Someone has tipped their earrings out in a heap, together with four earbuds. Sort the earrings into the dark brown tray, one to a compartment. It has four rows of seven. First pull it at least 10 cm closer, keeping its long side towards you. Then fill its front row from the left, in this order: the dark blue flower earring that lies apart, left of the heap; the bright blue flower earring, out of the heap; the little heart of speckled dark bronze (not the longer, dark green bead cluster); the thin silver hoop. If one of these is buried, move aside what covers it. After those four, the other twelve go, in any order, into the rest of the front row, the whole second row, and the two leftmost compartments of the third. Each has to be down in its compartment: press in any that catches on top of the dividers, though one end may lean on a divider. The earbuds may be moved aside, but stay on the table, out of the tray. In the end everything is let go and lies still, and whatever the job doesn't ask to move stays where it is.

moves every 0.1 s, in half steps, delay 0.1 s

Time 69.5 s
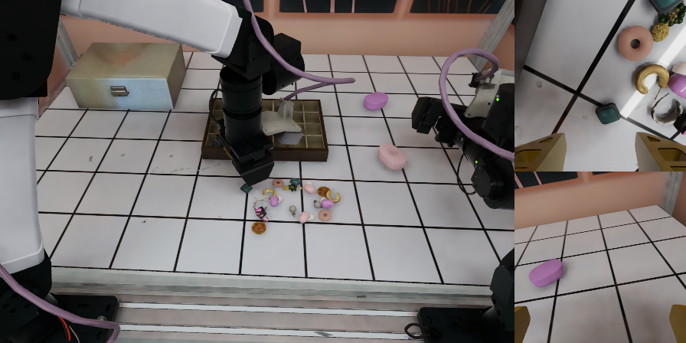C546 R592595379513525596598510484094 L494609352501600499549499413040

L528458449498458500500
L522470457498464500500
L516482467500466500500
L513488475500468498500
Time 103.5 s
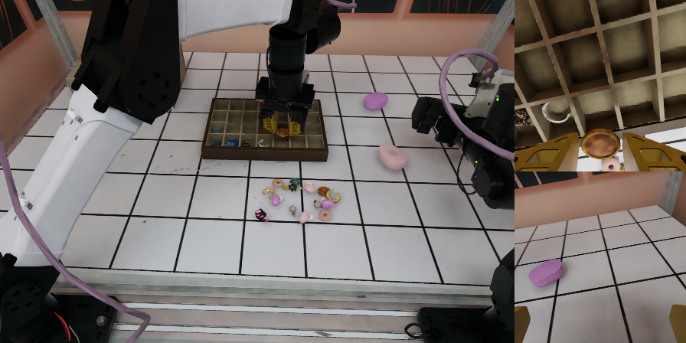C546 R592595379513525596598510484094 L512607376503600501597498474024

L502490506498488500500
L500494498498492502500
L496498490496494502500
L496502490496494502500
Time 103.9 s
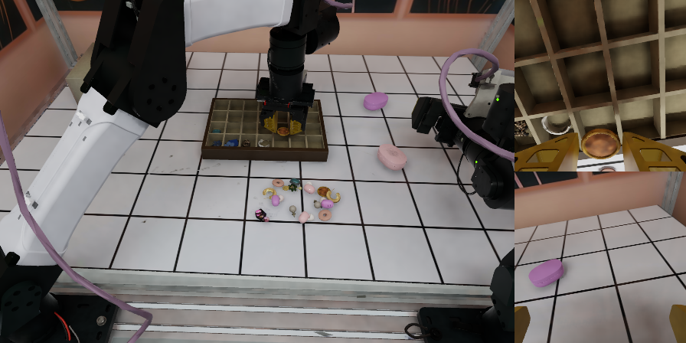C546 R592595379513525596598510484094 L512608378503600501598497478024

L496504490496496502500
L496504490
L498500494
L502496496
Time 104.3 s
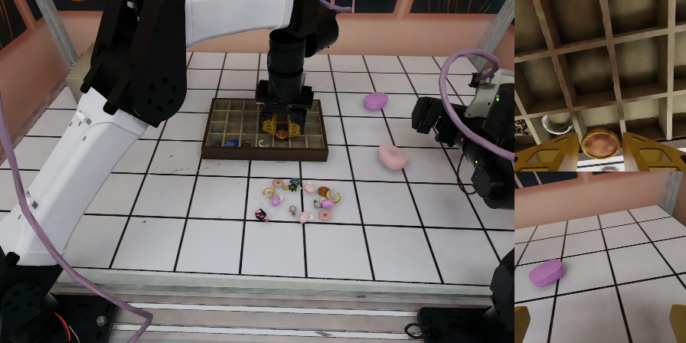C546 R592595379513525596598510484094 L512609377502600500598498479024

L502494496
L502494496
L502494496
L502494496
L502494496
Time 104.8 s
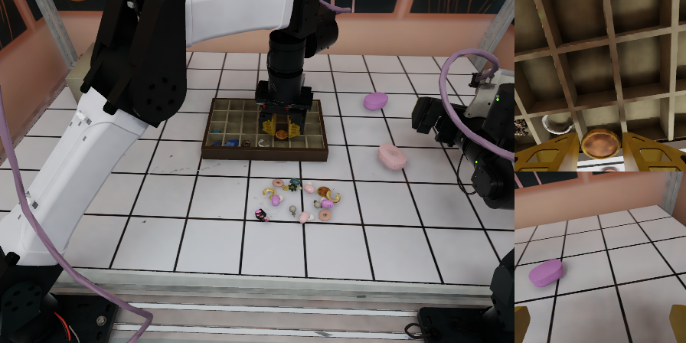C546 R592595379513525596598510484094 L512609377502600500598499480024

L502494498
L502494498
L502494498
L502494498
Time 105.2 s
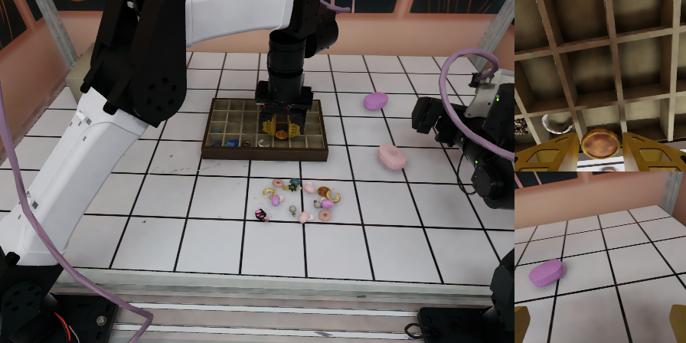C546 R592595379513525596598510484094 L512609377502600500598499481024

L502494498
L502500498
L502506498
L500512498
L500516500
L502514500500500500514
L506506506502500498510
L506504506
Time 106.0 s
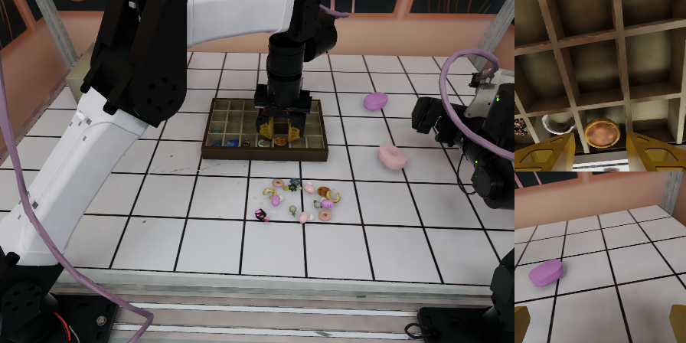C546 R592595379513525596598510484094 L511610376500600499598500481032

L506504506
L506474504
L506444504
L503422486504486496500
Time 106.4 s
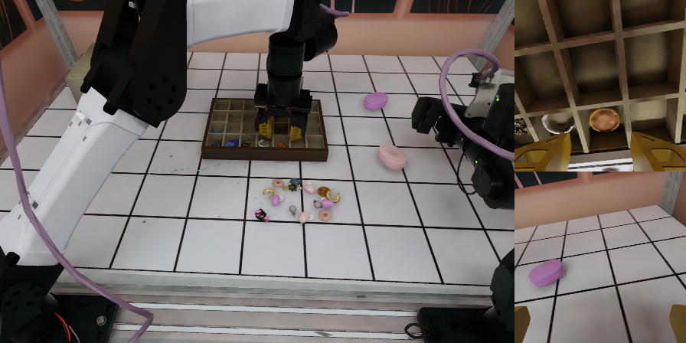C546 R592595379513525596598510484094 L511609377501600500598499481034

L492418460502470496500
L472448423494460504500
L469450405494456504500
L482452419500464500500
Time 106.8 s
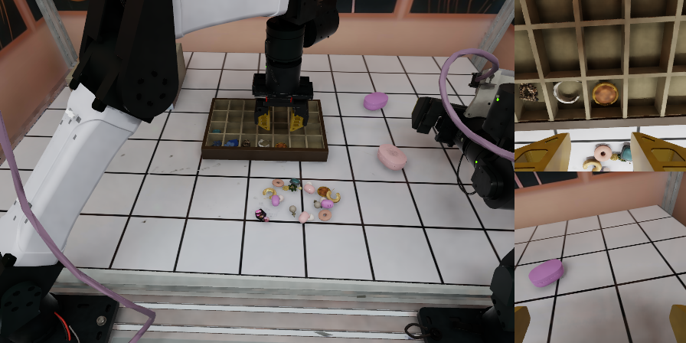C546 R592595379513525596598510484094 L509602372500600499600500494034

L491462428506462494500
L493474432508458492500
L493480440508462492500
L499476438510462490500
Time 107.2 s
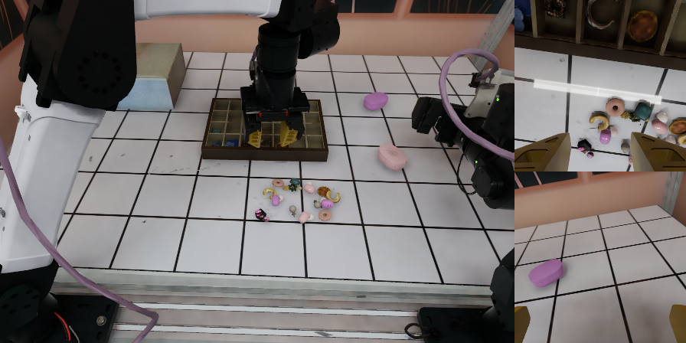C546 R592595379513525596598510484094 L505600358497600496599504512034

L499476434509460488500
L497478440508464490500
L497478436508462490500
L497482438508460490500
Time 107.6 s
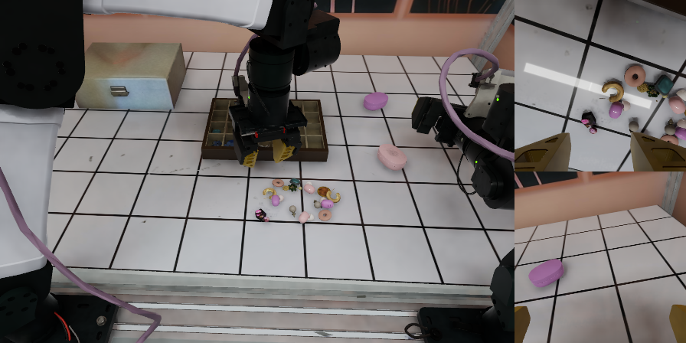C546 R592595379513525596598510484094 L503599347498600497596503529034

L493486436506462492500
L498500454506466492500
L503510474508468490500
L503520484506472492500
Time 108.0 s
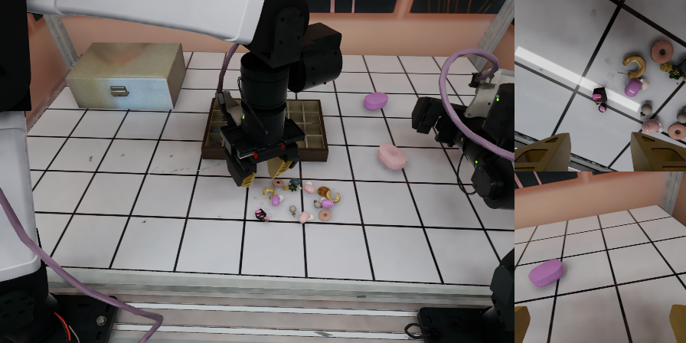C546 R592595379513525596598510484094 L501600338498600498589502545034

L505518488506478492500
L510508492506482490500
L510504492506486490500
L508498494506490492500
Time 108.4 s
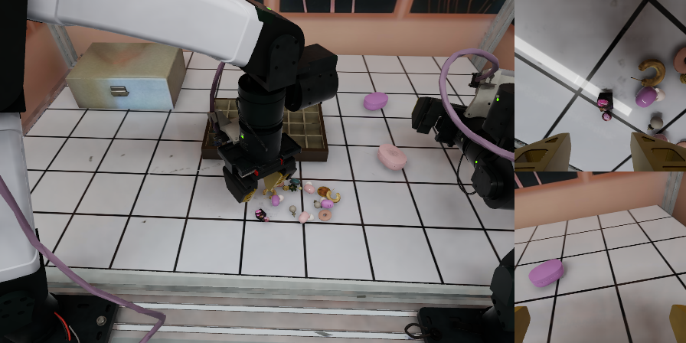C546 R592595379513525596598510484094 L500605336498600499583502555034

L508498494506494492500
L508498496506498492500
L506502496504500492500
L504498498504500494500
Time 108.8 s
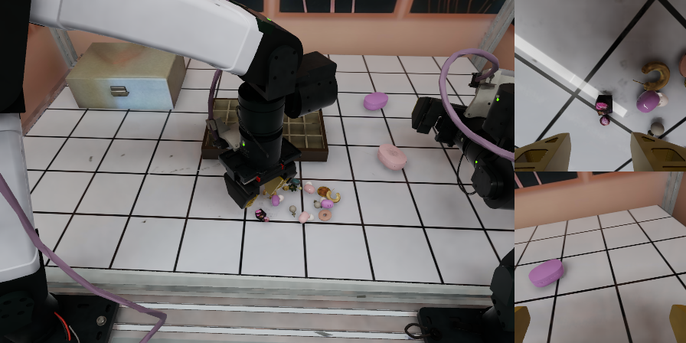C546 R592595379513525596598510484094 L500607336499600499581501558034

L504492498504502494500
L504490496504502494500
L504490496504502494500
L502490496
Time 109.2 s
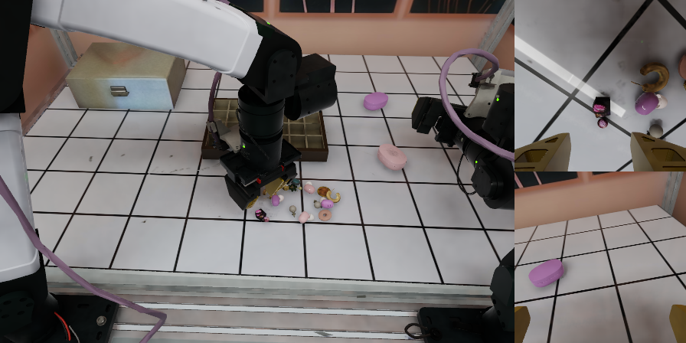C546 R592595379513525596598510484094 L501608336500600500581500559034

L502488496
L502488496
L504490498
L502496498
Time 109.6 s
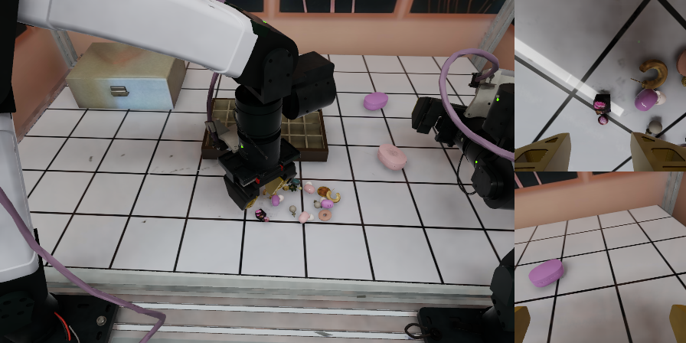C546 R592595379513525596598510484094 L501607336502600501581498558034

hold
hold
hold
hold
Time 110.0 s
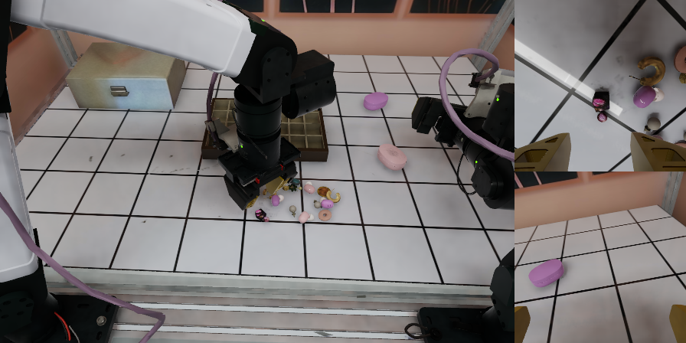C546 R592595379513525596598510484094 L501607335503600501581497558034

hold
L502522500498492500495
L502546498498484502495
L502556498498484502495
L504558500498488502500
L504546502498494502500
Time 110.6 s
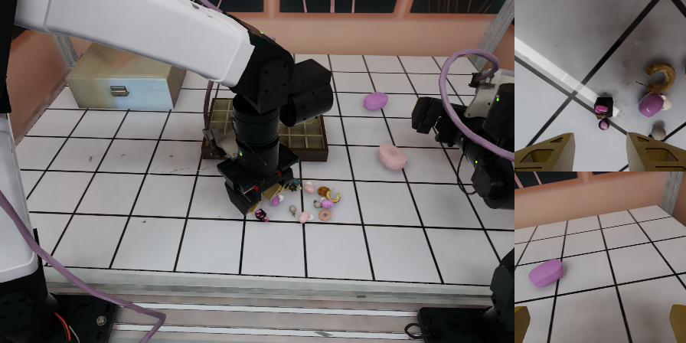C546 R592595379513525596598510484094 L501610335503600502578496562028

L504536502
L502526502
L500524500496498504500
L498534498494498506500
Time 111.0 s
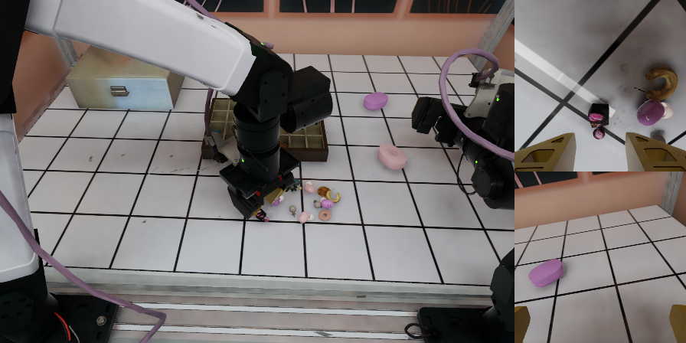C546 R592595379513525596598510484094 L502612335505600503577495563028

L498546498494498506500
L496546498496498506500
L496536498
L498524500
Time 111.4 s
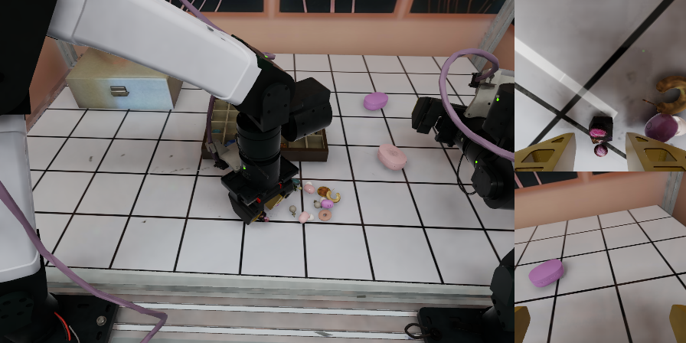C546 R592595379513525596598510484094 L501617335503600501577497563028

L500518502
L498518500498500502495
L496518498496500504495
L496516496496500504495
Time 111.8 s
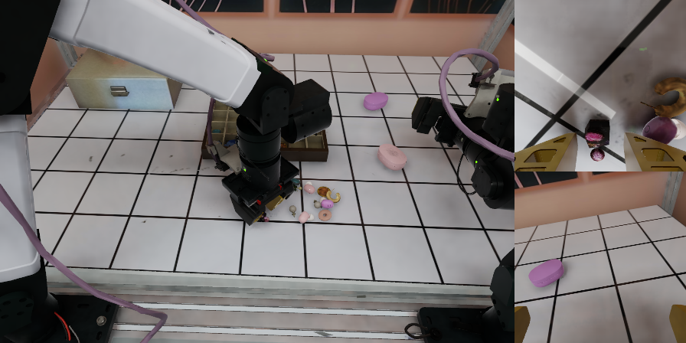C546 R592595379513525596598510484094 L502617336504600502577495564024

L496514498496500504495
L496512498498500504495
L498506500498500502495
L500504500498500500495
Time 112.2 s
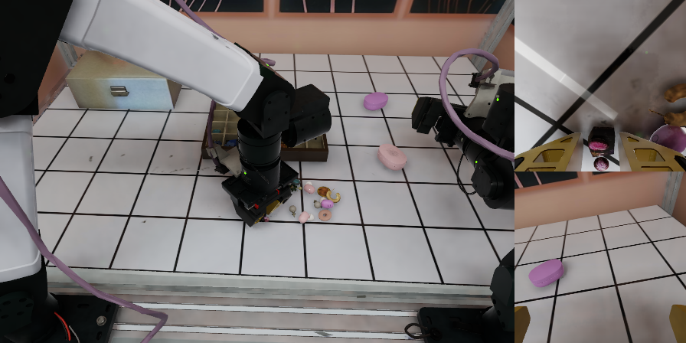C546 R592595379513525596598510484094 L501619335502600501577497564017

L500502502500500500495
L500504502500500500495
L500504502500500500495
L500482502500500500495
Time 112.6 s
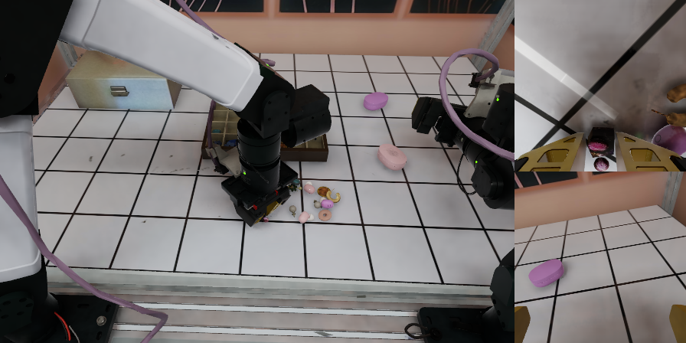C546 R592595379513525596598510484094 L501619335502600501577498564014

L502458502500500500509
L500428502
L500398502
L485402521500506502500
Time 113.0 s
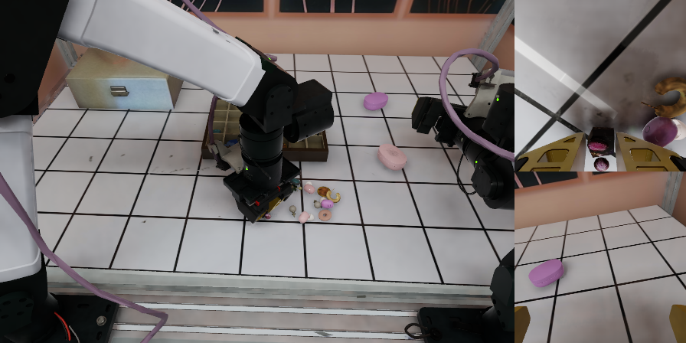C546 R592595379513525596598510484094 L503615336503600501577497564015

L470414538500514502500
L458428552500520502500
L455436560500524502500
L457442566500530502500
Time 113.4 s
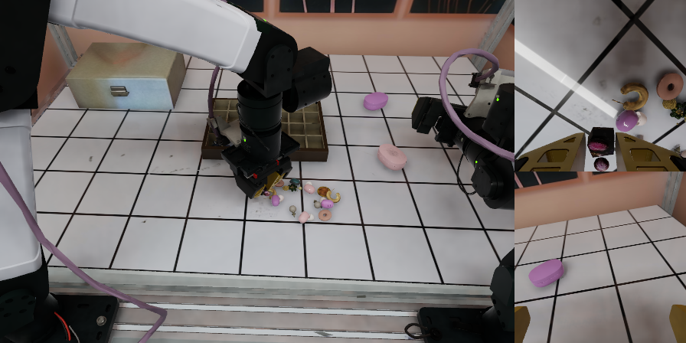C546 R592595379513525596598510484094 L501608343503600501579497561015

L459448570500536502500
L458460574498538504500
L464474552496532506500
L464482550496532506500
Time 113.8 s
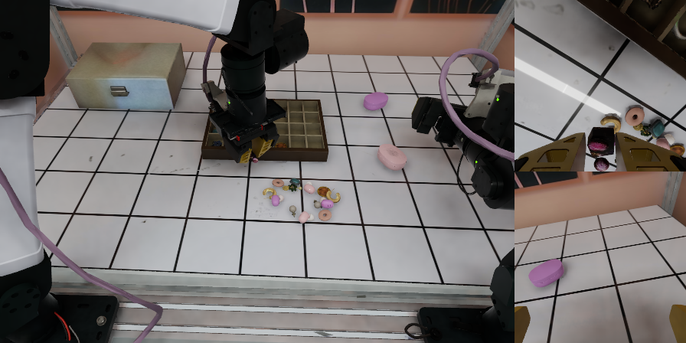C546 R592595379513525596598510484094 L497603356505600503586494551015

L463482554496534506500
L463480568498538504500
L467480556498530504500
L465482554496532504500
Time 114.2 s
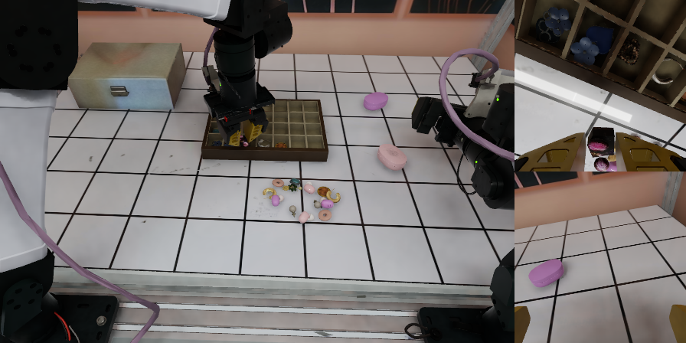C546 R592595379513525596598510484094 L492603367504600502592496540015

L465480556496534504500
L463480570498536504500
L464482552496528504500
L464482550496530504500
